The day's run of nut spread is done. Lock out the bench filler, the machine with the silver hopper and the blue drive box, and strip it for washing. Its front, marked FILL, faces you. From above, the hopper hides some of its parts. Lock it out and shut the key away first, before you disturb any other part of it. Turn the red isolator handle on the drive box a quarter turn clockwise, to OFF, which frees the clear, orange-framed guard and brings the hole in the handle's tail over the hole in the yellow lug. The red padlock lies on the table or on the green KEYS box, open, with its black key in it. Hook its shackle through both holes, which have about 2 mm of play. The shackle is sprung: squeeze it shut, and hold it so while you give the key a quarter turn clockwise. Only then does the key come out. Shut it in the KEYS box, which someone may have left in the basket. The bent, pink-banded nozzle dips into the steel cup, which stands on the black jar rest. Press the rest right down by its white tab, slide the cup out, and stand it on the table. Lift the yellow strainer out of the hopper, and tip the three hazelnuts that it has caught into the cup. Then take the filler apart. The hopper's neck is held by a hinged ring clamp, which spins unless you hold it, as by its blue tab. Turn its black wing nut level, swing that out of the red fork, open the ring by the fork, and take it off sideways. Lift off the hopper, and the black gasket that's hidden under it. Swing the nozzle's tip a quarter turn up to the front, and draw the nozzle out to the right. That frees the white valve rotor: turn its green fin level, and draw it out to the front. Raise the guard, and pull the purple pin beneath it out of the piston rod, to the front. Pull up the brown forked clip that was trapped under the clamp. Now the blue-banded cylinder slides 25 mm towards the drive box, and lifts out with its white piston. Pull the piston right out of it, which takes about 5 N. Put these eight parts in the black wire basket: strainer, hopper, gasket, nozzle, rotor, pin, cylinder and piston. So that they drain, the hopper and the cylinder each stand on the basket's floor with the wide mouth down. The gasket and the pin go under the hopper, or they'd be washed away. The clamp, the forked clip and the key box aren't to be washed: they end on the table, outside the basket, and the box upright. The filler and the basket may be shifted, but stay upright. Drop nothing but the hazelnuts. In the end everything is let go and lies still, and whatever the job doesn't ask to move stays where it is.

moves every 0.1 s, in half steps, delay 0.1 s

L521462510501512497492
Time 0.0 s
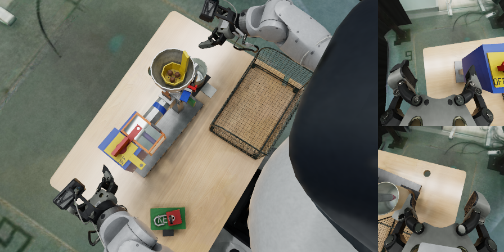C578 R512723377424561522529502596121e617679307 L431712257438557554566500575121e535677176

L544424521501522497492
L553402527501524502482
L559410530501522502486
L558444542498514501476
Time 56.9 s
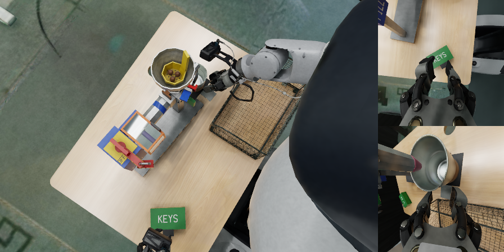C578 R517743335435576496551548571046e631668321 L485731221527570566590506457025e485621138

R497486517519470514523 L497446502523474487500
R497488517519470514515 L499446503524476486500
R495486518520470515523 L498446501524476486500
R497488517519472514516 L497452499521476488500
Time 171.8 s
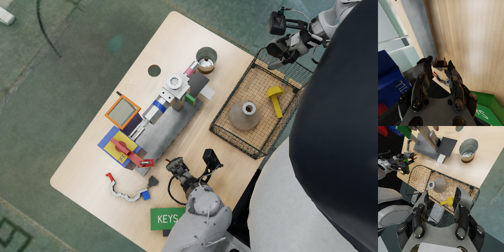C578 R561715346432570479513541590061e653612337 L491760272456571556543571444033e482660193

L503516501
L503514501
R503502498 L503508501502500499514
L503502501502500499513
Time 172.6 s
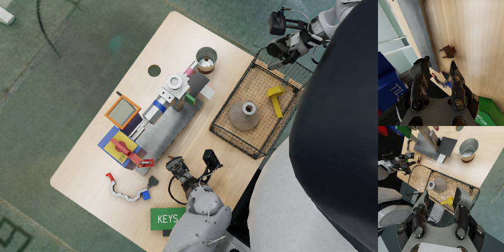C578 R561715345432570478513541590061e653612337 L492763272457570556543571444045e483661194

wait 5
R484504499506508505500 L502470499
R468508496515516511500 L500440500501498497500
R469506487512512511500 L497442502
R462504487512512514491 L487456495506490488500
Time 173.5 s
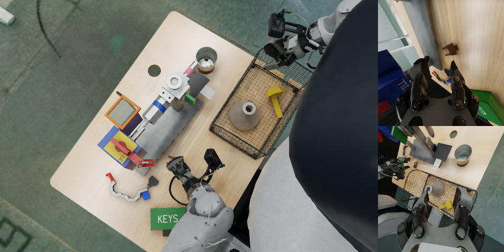C578 R558717346428568489519535592061e653613337 L492757272457571556544570444045e480659192

R452504494519516516491 L483462485510484479500
R443502488519518516488 L475462481512478475500
R439500486519518516493 L475462481511476473500
R434500485520518518489 L475464481512476472500
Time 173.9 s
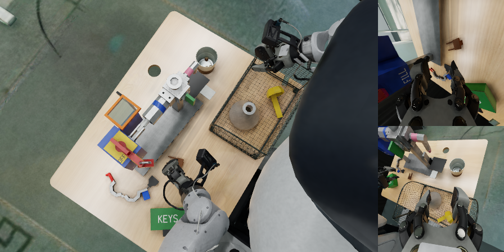C578 R549717347421560509529524593049e646616344 L490750269462574555560565454045e476654184

R430500483519516516493e330516620 L474464484512478472500
R425504479519514514489 L475466481511478473500
R421508470519510514492 L475464481512476472500e501474438
R420518458518510512493e367588519 L475464481512476472500e504474439
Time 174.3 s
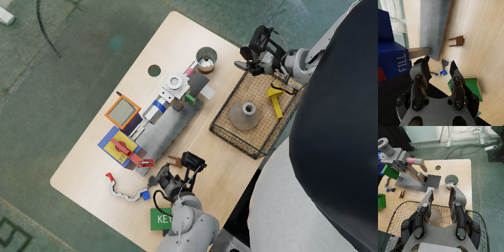C578 R536716348418547532543514589037e619621361 L486744265469578555579553469045e474648173

R425520465518516512500 L475466478511476473500
R427524468519518514500 L476466480511478473500
R427528468519518514500 L476466480511478473500
R455522473510510508500e476574465 L482478488507486485500
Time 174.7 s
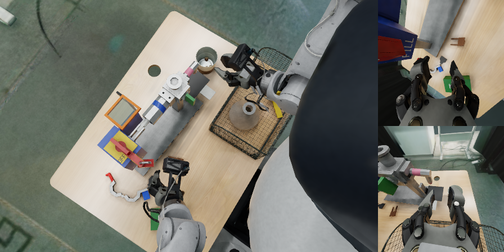C578 R522718345419532549554504584032e598639360 L482738260476579556592537487045e475643163

R456522475510512508500e488576457 L485478489507486485500
R451530485517520510500 L487472485510482476500
R458522481510514508500 L481478486507486485500
R483512483e506534474 L481476486507486485500
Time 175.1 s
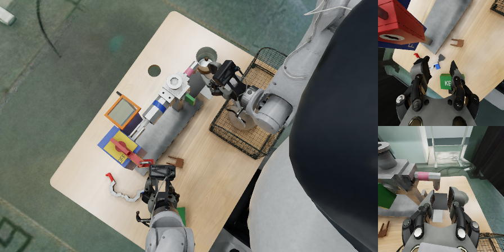C578 R512722341423522560562500579032e593654352 L479734257480579558597525499045e476638156

R498504497e524514489 L487472485510482476500
R505504504 L474466479511476473500
R502502503 L475466478511476473500
L475464478512478475500
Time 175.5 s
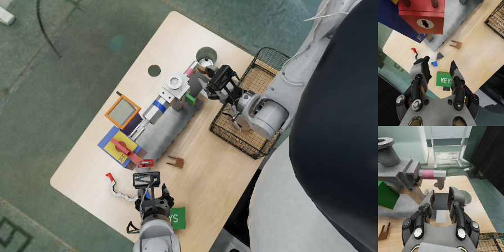C578 R511723340424521561562500578032e594658349 L477729254486579560599507514045e478633151

Re520508494 L475466478512478475500
Re523510491 L474466479511478473500
R505504504 L476466480511478473500
R504504502 L475468481510478476500
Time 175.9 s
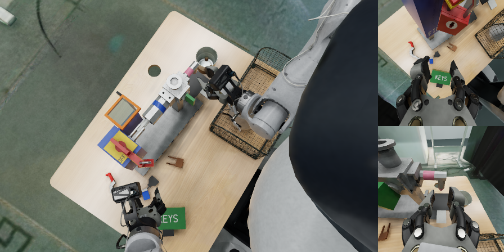C578 R511723340424521561562500578032e597659348 L473722250493576564595485529045e480627145

L479474483508482480500
L483480485507486485500
Re519506492 L486488490504492492500
Re523508491 L489490491503492493500
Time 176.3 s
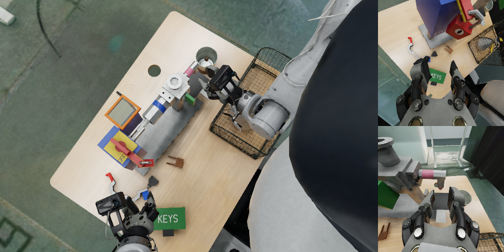C578 R511723340423521561562500578032e598659348 L470718247495573568588470538045e482623141

R504502502 L488488494504492492500
L488486494504492492500
L487486492504492492500
L489486491503492491500
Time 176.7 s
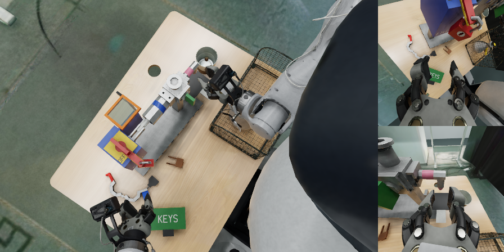C578 R511723340424521561563500578032e600660347 L469716245497572569583464542045e482621140

L489490491503492493500
Re513504494 L492494496
Re513504494 L494496499
L496496501
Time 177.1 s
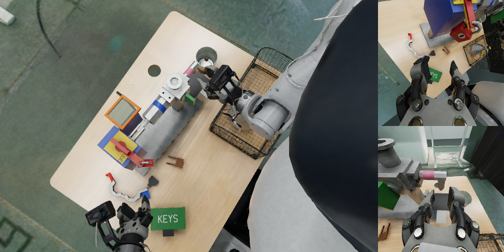C578 R511723340424521561562500578032e601661346 L468715244497571570580460545045e483620139

L496496501
hold
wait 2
R482506510
R465512519
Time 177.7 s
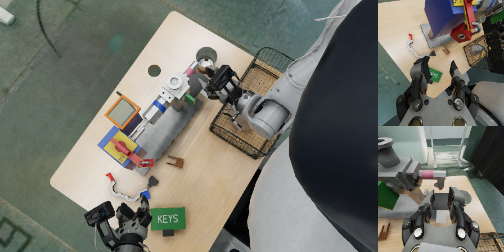C578 R511724340424522561563500578032e601661346 L467715244496571570580460545045e483619139

R464506522
R474502515
R480504514
R480504514
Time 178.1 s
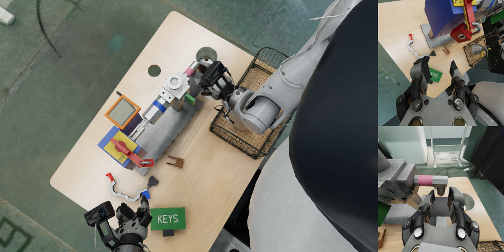C578 R505725344424522561563500578032e598661346 L467715244496571570580460545045e483619139

R488500508501500502468e501504494
R494498502501500502468e505506494
R501504497498500501480
R502506496497500499481
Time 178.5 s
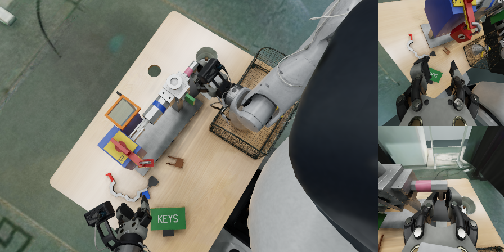C578 R503725346424520562563500578020e598661346 L467715244496571570580460545045e483619139

R502506496499500498481
R504506492488500486490
R509508489479498473490
R513508486473498468490
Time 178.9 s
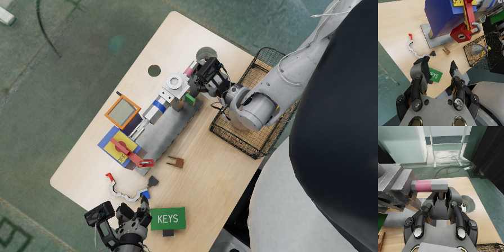C578 R504725345425527561563500578020e597659348 L467715244496571570580460545045e483619139

R514506485473498468490
R513504486473500468490
R513502486476498468490
R511500488476496468490
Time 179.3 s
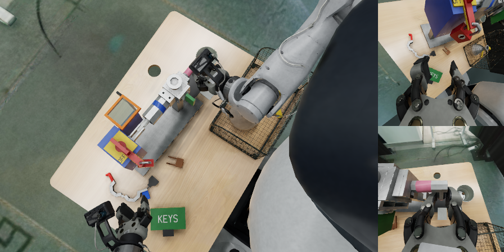C578 R506726344434553553563501577020e594648356 L467715244496571570580460545045e483619139

R513500486473498468490
R513498486473498468490
R513496486476498468490
R513496486476498468490
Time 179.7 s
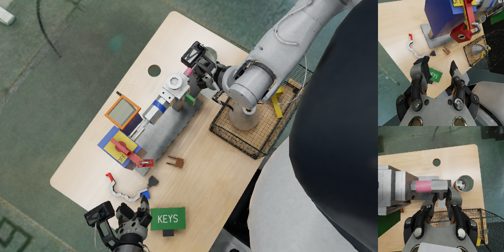C578 R508726342449575541563501578020e587634362 L467715244496571570580460545045e483619139

R511494488476498468490
R511494488474498469490e461428507
R511494488474500469490e453424503
R510492490476498468490
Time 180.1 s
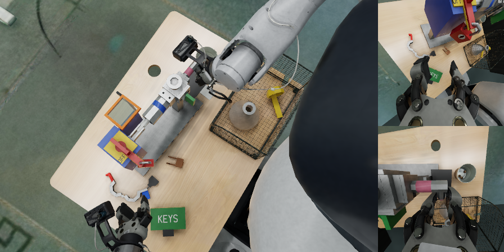C578 R510725340467591526563501578020e581622364 L467715244496571570580460545045e483619139

R510490490476498468490
R509490492476498468490
R509490492476498468490
R509490492476498468490e445454480
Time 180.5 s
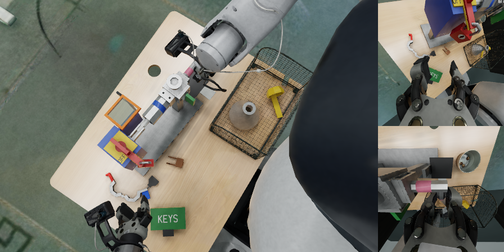C578 R512723338488599508563501578020e574611362 L467715244496571570580460545045e483619139

R507488493476498468490e441460475
R507488493476498468490
R507488493476500468490
R516494509486500480490
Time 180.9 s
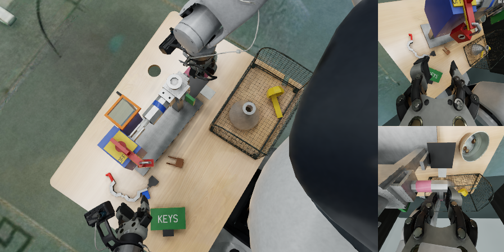C578 R514721337510599491563501578020e565605359 L467715244496571570580460545045e483619139

R524500525495500493490
R522502521
R524502520
R521500520
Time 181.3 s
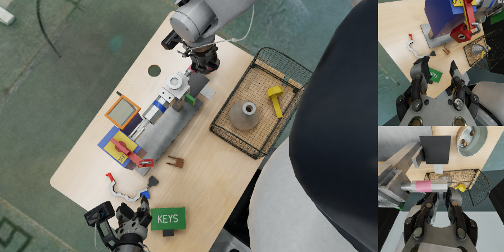C578 R517720341515598486563501578020e564604358 L467715244496571570580460545045e483619139

R525500522
R515500511
R513500508
R511500509
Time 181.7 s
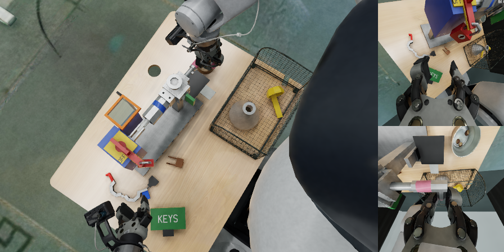C578 R520720344515598487563501578020e566603359 L467715244496571570580460545045e483619139

R515500511
R510500515
R509500513
R507498514
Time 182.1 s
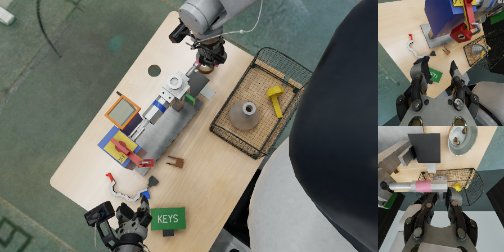C578 R522720346516598486563501578020e568603360 L467715244496571570580460545045e483619139

R504498509
R501498504
hold
hold
